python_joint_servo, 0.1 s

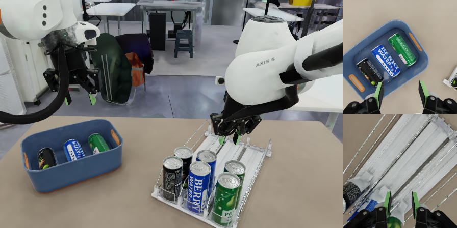R joints 12 -12 16 -136 4 135 17, 453 -166 140, 17 7 -98, 17 -98 -4, 36. L joints -11 -16 -5 -126 -2 121 -12, 491 250 233, 17 -5 -98, -6 -100 4, 66. Camera -153 9 562, 87 -1 -49, 0 -100 3
right.servo_j([0.215, -0.213, 0.276, -2.380, 0.064, 2.355, 0.292])
right.gripper.move(0.036)
left.servo_j([-0.194, -0.279, -0.093, -2.201, -0.031, 2.107, -0.205])
left.gripper.move(0.066)

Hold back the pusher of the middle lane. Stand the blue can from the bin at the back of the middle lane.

right.servo_j([0.209, -0.147, 0.281, -2.289, 0.106, 2.227, 0.396])
right.gripper.move(0.035)
left.servo_j([-0.158, -0.170, -0.062, -2.097, -0.050, 2.016, -0.269])
